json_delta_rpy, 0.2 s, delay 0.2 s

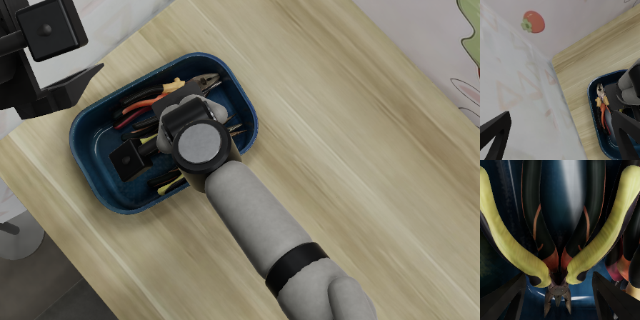R 336 164 36, 8 -1 -100, 20 98 0, 59. L 279 255 371, 79 2 -61, -30 -85 -43, 89. Camera 218 -56 1017, 14 16 -98, 75 -66 0

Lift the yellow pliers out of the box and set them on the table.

{"right": {"grip": 0.67}}
